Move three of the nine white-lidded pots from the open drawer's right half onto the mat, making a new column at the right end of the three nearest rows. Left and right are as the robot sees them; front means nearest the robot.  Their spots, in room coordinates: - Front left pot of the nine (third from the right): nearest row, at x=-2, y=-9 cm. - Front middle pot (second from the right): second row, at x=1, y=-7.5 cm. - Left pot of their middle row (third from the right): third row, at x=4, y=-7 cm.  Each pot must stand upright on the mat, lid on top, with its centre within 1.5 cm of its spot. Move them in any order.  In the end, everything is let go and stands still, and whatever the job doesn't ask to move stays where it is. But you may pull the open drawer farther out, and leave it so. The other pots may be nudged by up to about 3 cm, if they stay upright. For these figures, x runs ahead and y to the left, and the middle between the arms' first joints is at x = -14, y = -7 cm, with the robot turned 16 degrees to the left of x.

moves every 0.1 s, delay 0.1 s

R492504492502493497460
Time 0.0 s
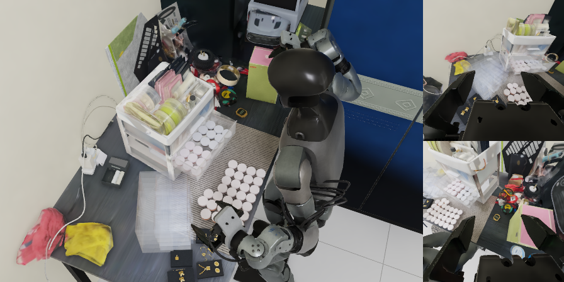C556 R548753488418557497500506600082e606750466 L497755363432524570571495571082e561765352

R485509483505486493460
R477513474508479490471
R473515470509476488491
R472517469509475487500e486479527
R473519468508475486500e481476530
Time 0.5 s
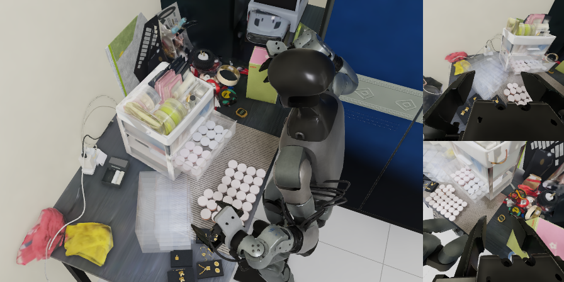C556 R540757480428567484476497597040e602747471 L497755363432524570571495571082e561765352

R474519465507474486500
R473519466506475487500
R475520468507476486500
R477523469507476485500
R479525469508476483500
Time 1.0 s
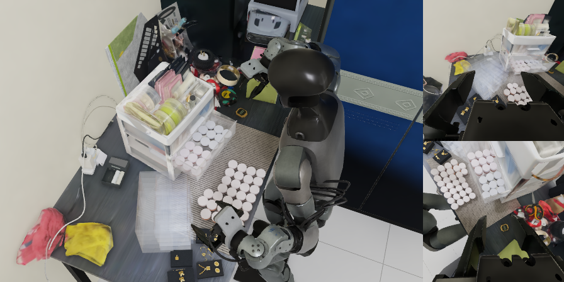C556 R526763466450581470439492578040e587737484 L497755363432524570571495571082e561765352

R479525471508476483500
R484524475508479484500
R486523480507482486500
R492514490505490492500
R496507499503497496500
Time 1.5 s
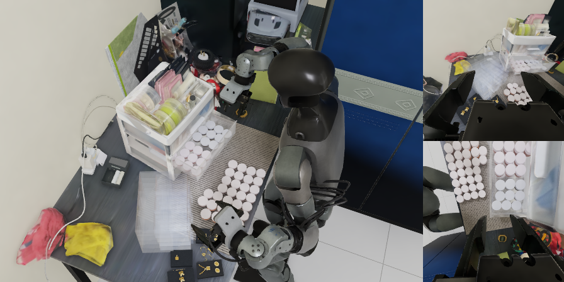C556 R517771453479592466415500553040e564731486 L497755363432524570571495571082e561765352

R498500502
R496496502
R495495501
R494494501501500503500
R495495501
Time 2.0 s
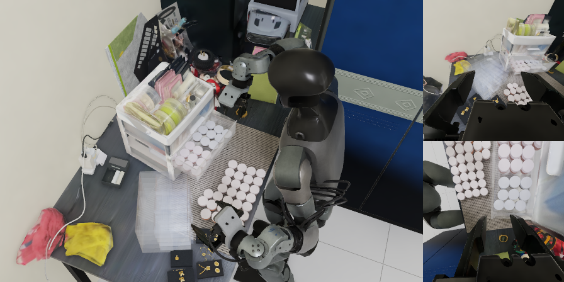C556 R518772453483593467414502551040e562731485 L497755363432524570571495571082e561765352

R497497501
R498498500
R499498500
hold
hold
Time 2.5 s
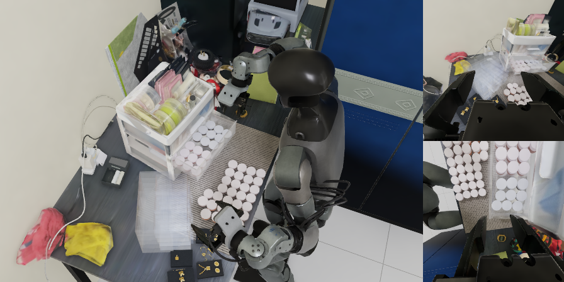C556 R517772454481593468414500552040e561731485 L497755363432524570571495571082e561765352

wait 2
R487501495505500499500
R475503490509500497500
R475513490511501496500
R483523494510503494500
R490529498507503496500
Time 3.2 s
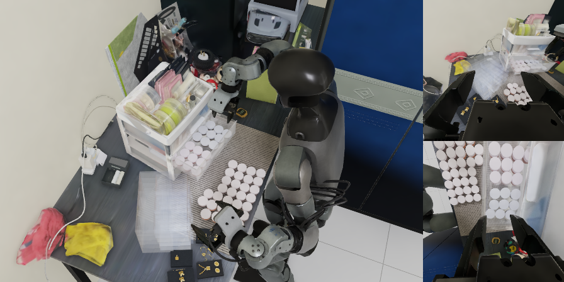C556 R509772449482595475413497550040e551730480 L497755363432524570571495571082e561765352

R494531498504502498500
R500523499
R503514496
R506507494501496499500
R509507492500491497500
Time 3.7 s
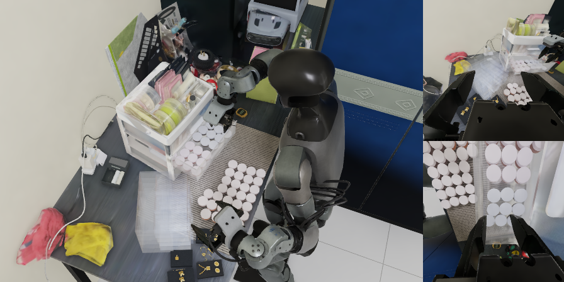C556 R507781447484597479414497551040e548734477 L497755363432524570571495571082e561765352

R510508491499483495500
R512508489498477493500
R512510489498471490500
R512510490498467489500
R510510493498467489500
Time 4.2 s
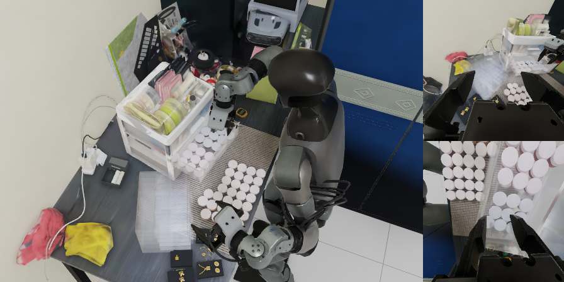C556 R509783444496597475403502526040e547732477 L497755363432524570571495571082e561765352

R510509493498468489500
R508507495499480492500
R506504498499490495500e495495497
R505503499500497498500e498495500
R504502498
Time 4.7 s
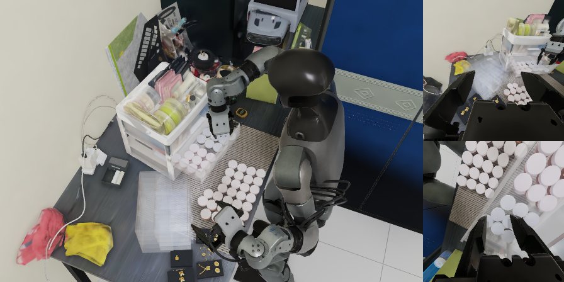C556 R511785443513596475401512494040e544731475 L497755363432524570571495571082e561765352

R503502498
R503501498
R503500499
R502500499
hold
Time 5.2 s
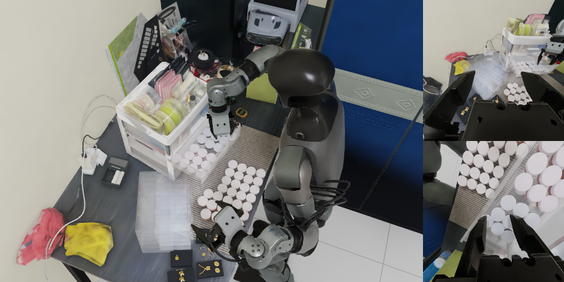C556 R511785442513596475401512494040e544730475 L497755363432524570571495571082e561765352

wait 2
R500504499
R500507498
R500510498
R500512500
R500513500
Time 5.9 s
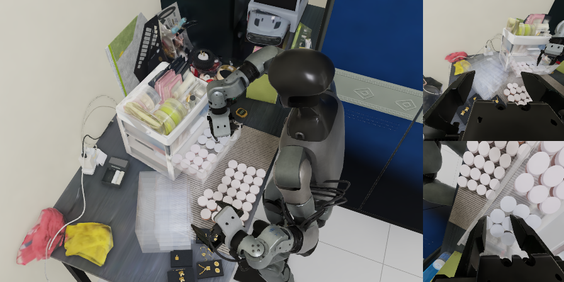C556 R512787441514596475401513493040e544731475 L497755363432524570571495571082e561765352

R500513501
R499513502e498500498
R498512503e498499498
R498508503
R497504502
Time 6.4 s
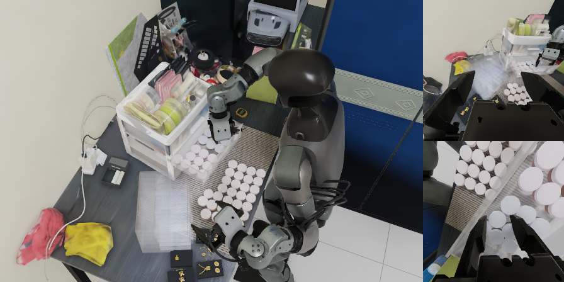C556 R512792442515596475401513493040e543732474 L497755363432524570571495571082e561765352

R497501502500501501480
R497500501500501501480
R498500501500501501488
R497500502501501501491
R498500501501501501491
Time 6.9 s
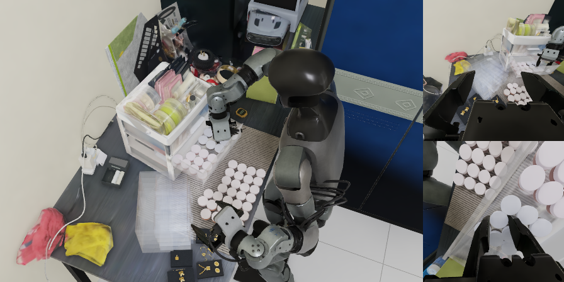C556 R512792442515596475401514493029e543732474 L497755363432524570571495571082e561765352

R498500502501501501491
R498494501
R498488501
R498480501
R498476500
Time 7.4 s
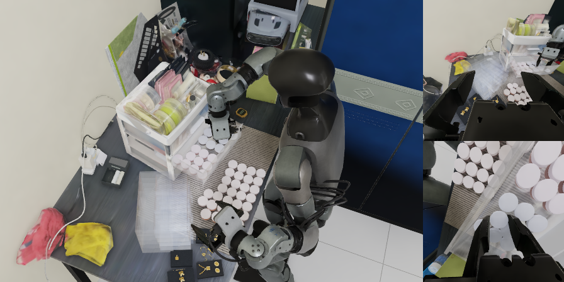C556 R511790443514596476401513494029e543731474 L497755363432524570571495571082e561765352

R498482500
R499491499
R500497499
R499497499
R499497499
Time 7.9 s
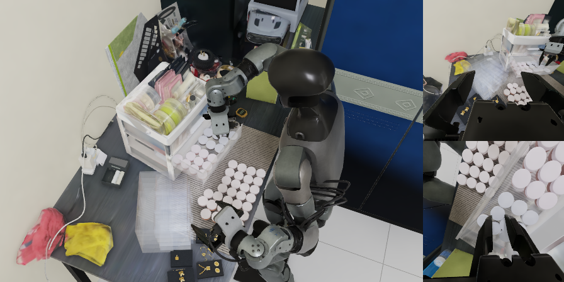C556 R511785443514596476401513494021e543728475 L497755363432524570571495571082e561765352

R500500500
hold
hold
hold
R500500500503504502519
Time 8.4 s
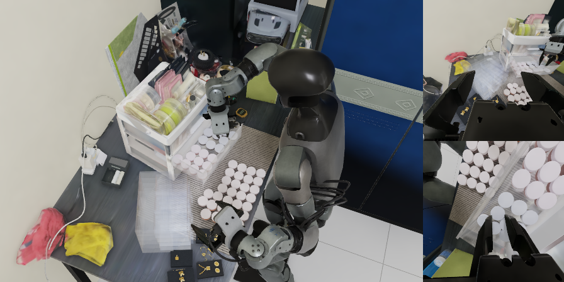C556 R511785443514596476401513494021e543728475 L497755363432524570571495571082e561765352

R500500500505507504519
R501500500507509505511
R499500501507510506500
R499499501505507504500
R499499501503503502500
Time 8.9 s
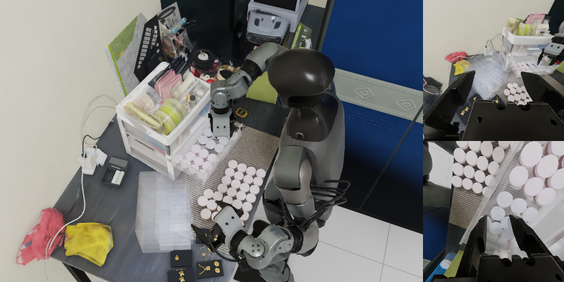C556 R511785443506598481400507505038e543728475 L497755363432524570571495571082e561765352

hold
hold
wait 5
R501503499
R502506499
R501509499
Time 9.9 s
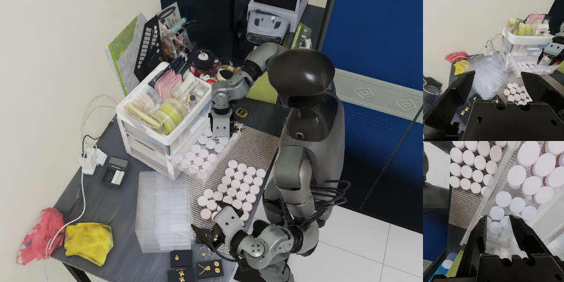C556 R511785443505598483400506506038e543728475 L497755363432524570571495571082e561765352

R502511501
R501512501
R501513502
R500513501
R501513502
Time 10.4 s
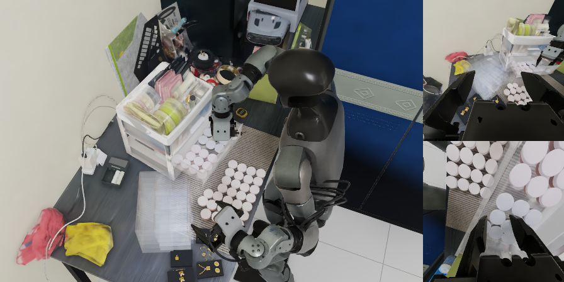C556 R511789442505598483400506506038e543730474 L497755363432524570571495571082e561765352

R501509502
R501506502
R501503501500500500481
R501503501500500500481
R502502501500500500489
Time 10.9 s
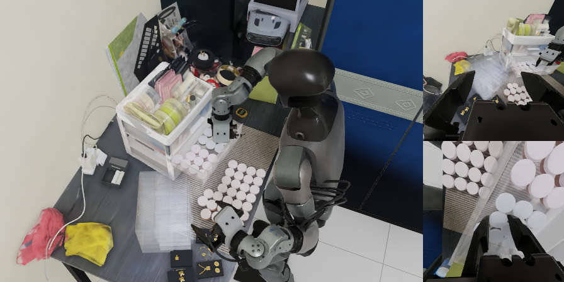C556 R511792442504598483400505506030e543731474 L497755363432524570571495571082e561765352

R502502501500500500492
R502502501500500500492
R502502501500500499492
R501496501
R500489502
